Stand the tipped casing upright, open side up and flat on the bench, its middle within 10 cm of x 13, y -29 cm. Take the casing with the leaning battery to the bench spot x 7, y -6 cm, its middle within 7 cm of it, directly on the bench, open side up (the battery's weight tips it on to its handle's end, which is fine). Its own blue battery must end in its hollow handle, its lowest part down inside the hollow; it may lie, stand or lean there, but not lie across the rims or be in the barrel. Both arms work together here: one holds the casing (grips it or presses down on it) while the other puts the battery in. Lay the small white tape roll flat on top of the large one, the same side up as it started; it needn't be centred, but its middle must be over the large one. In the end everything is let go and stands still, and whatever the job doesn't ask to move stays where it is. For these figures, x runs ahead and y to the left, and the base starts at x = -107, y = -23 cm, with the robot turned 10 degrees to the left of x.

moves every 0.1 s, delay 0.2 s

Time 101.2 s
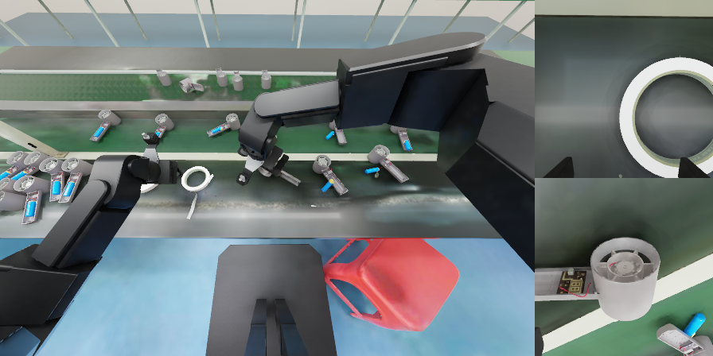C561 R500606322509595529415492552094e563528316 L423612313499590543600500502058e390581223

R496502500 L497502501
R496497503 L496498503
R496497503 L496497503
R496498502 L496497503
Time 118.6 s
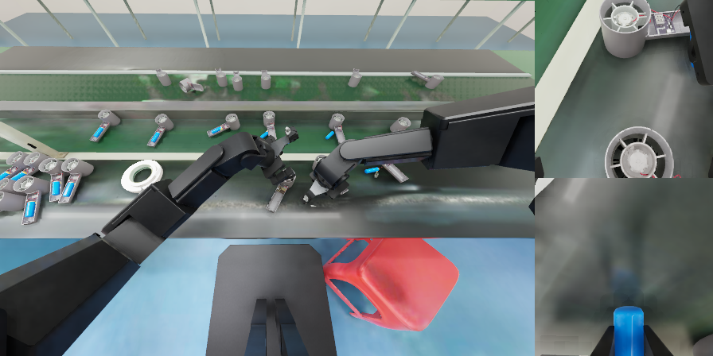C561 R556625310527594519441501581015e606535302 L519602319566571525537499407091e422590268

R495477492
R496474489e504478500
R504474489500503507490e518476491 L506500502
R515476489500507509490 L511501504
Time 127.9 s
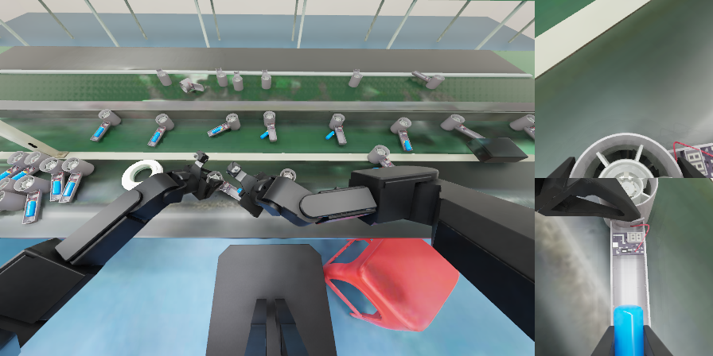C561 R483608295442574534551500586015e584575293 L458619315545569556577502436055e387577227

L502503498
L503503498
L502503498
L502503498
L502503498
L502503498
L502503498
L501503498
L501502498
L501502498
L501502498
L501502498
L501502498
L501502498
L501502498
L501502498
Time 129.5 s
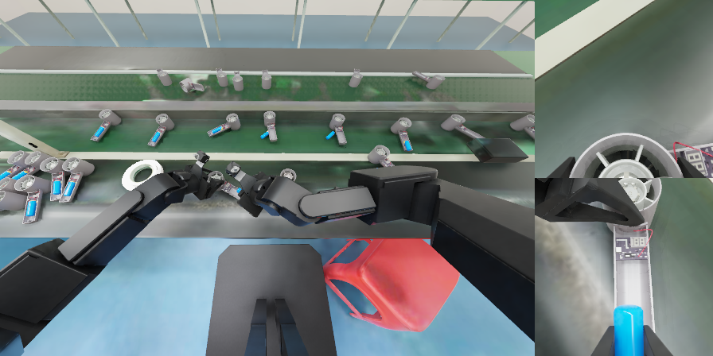C561 R483607296442574534551500586015e584575293 L459619315546569557577501437055e388578227

L501502498
R496504504499499501490 L501502498
R491509509 L501502498
R489514514498501501490 L501502498
R487517513498500502490 L501502498
R492517511 L501502498
R496517507 L501502498
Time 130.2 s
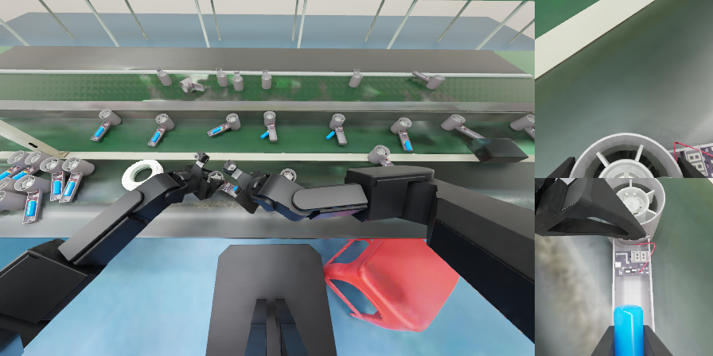C561 R479610299440573533549501587015e582576293 L459619315546569557577501437055e388578227

R496515502 L501502498
R496515499 L501502498
R497515498 L501502498
R498516498 L501502498
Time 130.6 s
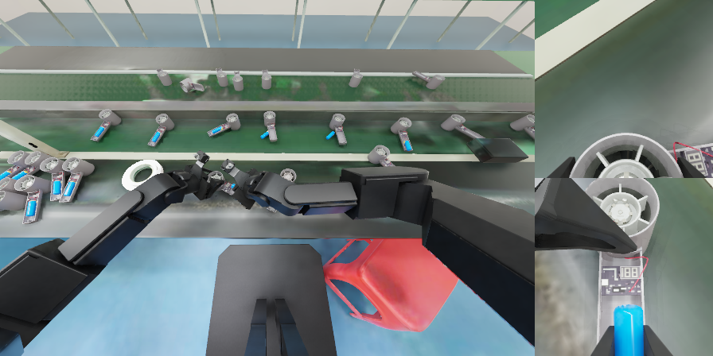C561 R476615303439572534549501587015e580576293 L459619315546568557577501437055e388578227

R499512496 L501502498
R500507495 L501502498
R500504495498500501514 L501502498
R500504494498500501513 L501502498
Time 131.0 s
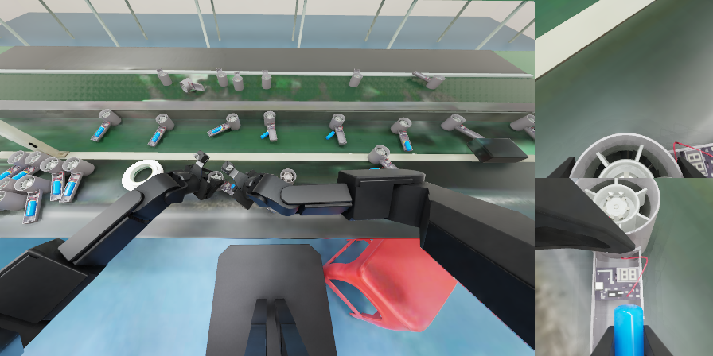C561 R475618304440572534550501587015e579578292 L459619315546568557577501437055e388578227

R501505494497500500511 L501502498
R502505495 L501502498
R502502498 L501502498
R502501500 L501502498
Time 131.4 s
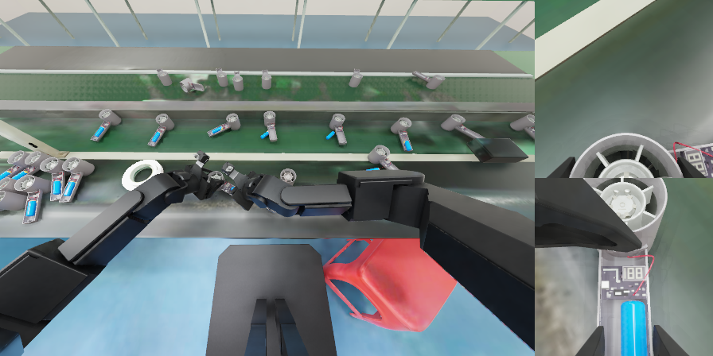C561 R475619303439572533549502587027e579578292 L459619315546568557577501437055e388578227

L501502498
R502501500 L501502498
L501502498
L501502498
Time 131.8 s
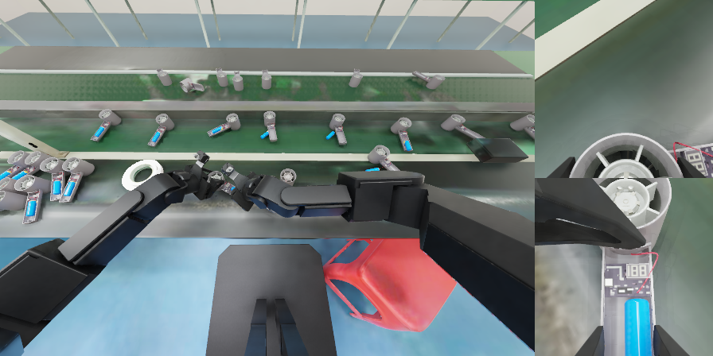C561 R475619302439572532549503587027e580578292 L459619315546568557577501437055e388578227

L501502498
L501502498
L501502498
L501502498
L501502498
L501502498
L501502498
L501502498
L501502498
L501502498
R501496500 L501502498
R503492499 L501502498
R504487499 L501502498499500500522
R504483498 L501502498499500500522
R505482498 L500500499499500500516
R505481500 L496493505
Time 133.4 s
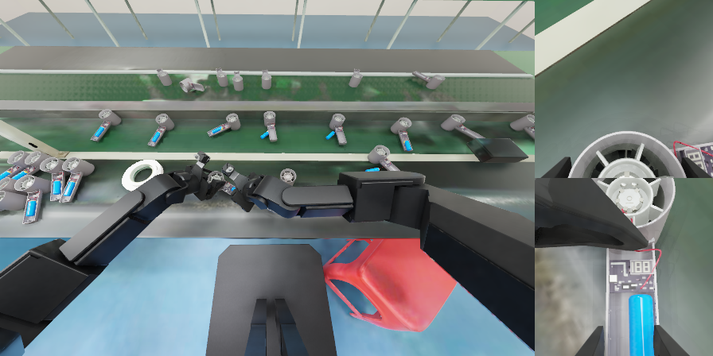C561 R476618301439573531549504587027e580578292 L459620314546569556577500437066e388578227

R506479500 L493487503
R507479499 L493484498
R509476497502499501510 L489479495
R511473496502499501510 L489477491
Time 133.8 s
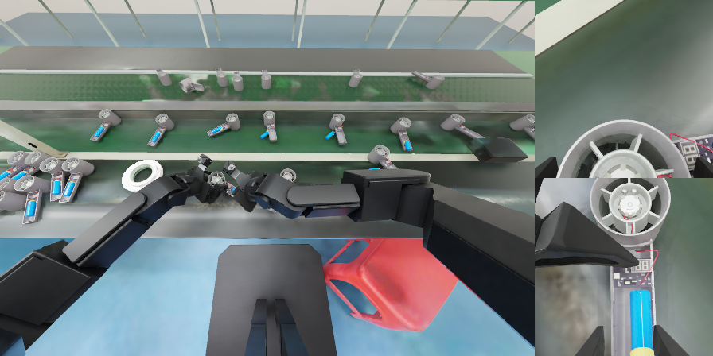C561 R478614300440574530549505587027e582577292 L459621313546570555577499436075e388578226

R513470496503499501511 L487473487
R514470494503500501507 L486469485
R512473494503499502508e512494499 L485467485
R509476493502498502505e511496498 L487468486
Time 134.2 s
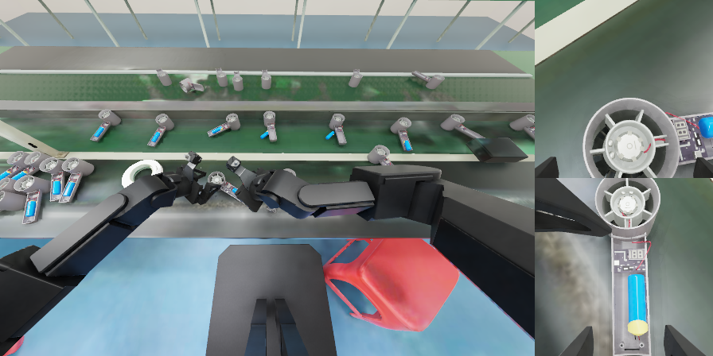C561 R483607298441574531550504587040e586574293 L455613309546570555578499437075e383572223

R509481497501500501505 L490473489
R506484496 L493478491
R504489498 L497487495
R502492500 L499492498
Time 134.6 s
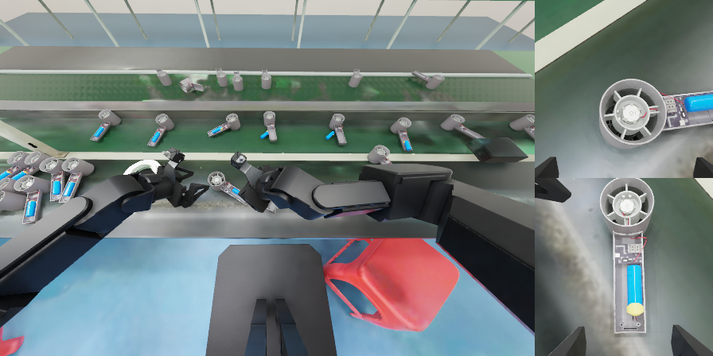C561 R486600295440574530549504587048e589573293 L450604304545570555578500437075e378563219

R502494502 L500495500
R501494502 L500495500
R501494502 L500495500
R501495502 L500495500
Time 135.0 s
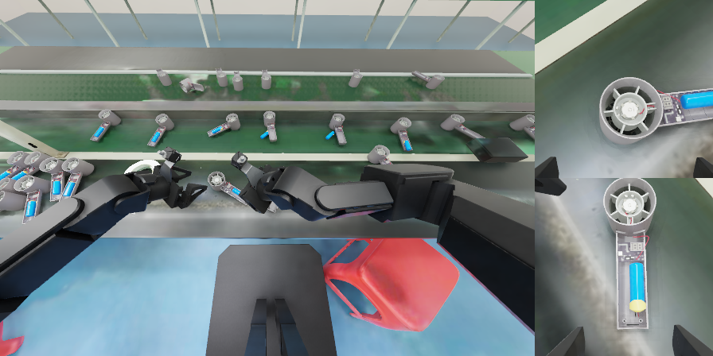C561 R487599295440574530549504587048e589573293 L450603303545570555577500437075e377561218

R501497501 L499496500
R501498501 L499497500
hold
hold
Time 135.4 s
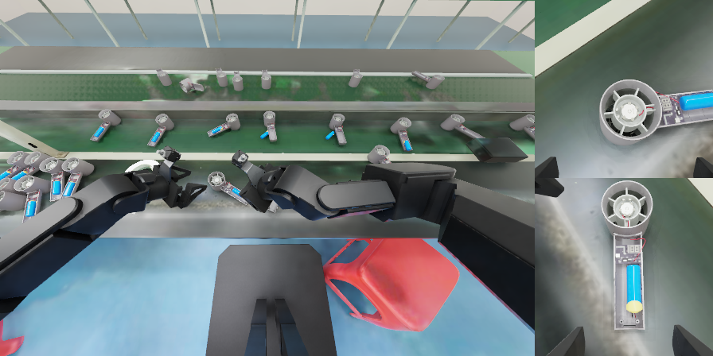C561 R487598295439573531549503587048e590572293 L450602303545570556577500437075e377561218

hold
hold
hold
hold
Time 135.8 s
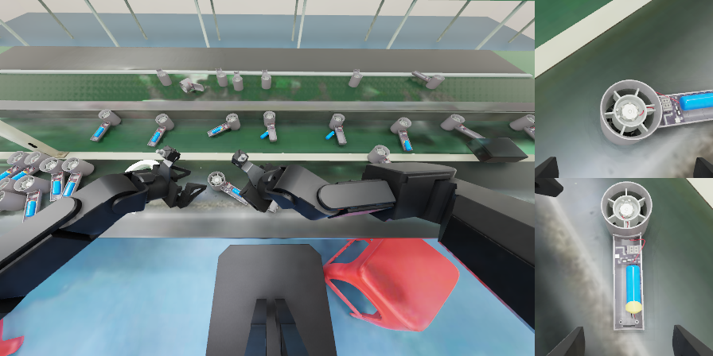C561 R487598295439573531549503587048e590572293 L450601303545570556577500436075e377560218

hold
hold
hold
hold
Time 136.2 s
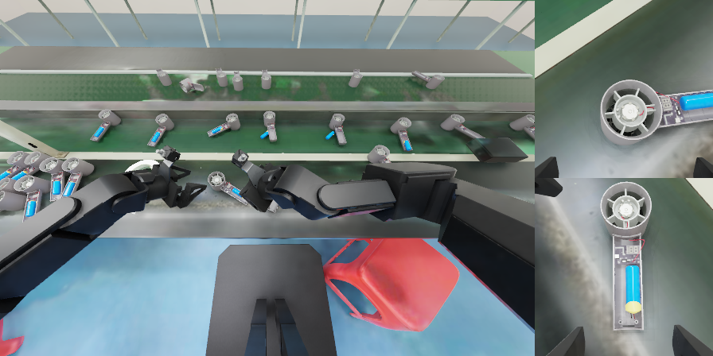C561 R487598295439573531549503587048e590572293 L450601303545570556577500436075e377560218

hold
hold
hold
hold
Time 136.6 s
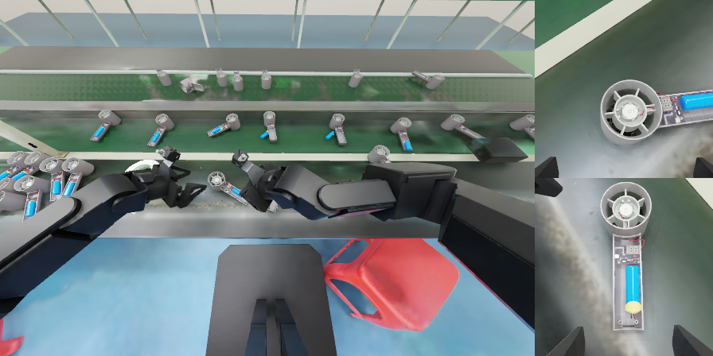C561 R487598295439573531549503587048e590572293 L450601303545570556577500437075e377560218

done
